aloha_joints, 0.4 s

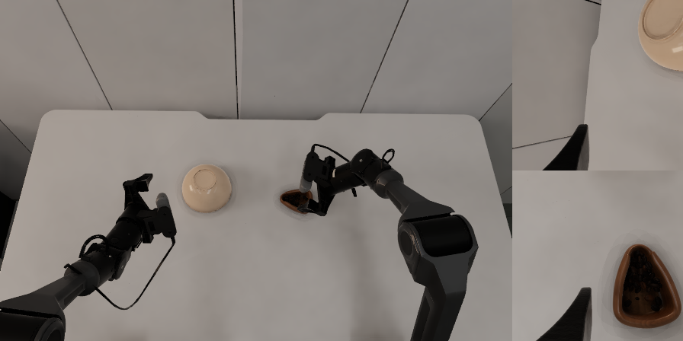R joints 5 123 -75 44 46 -99, 403 -137 100, 8 53 -84, 96 -25 -7, 87. L joints -16 95 -27 11 -26 69, 373 230 169, 81 -19 -56, -59 -13 -80, 88. Camera 24 14 1043, 42 -3 -91, -2 -100 2
[-0.271, 1.655, -0.476, 0.200, -0.450, 1.207, 0.88, 0.094, 2.140, -1.315, 0.775, 0.806, -1.722, 0.88]

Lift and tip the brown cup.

[-0.267, 1.557, -0.478, 0.210, -0.418, 1.132, 0.88, 0.102, 2.181, -1.339, 0.728, 0.765, -1.751, 0.88]
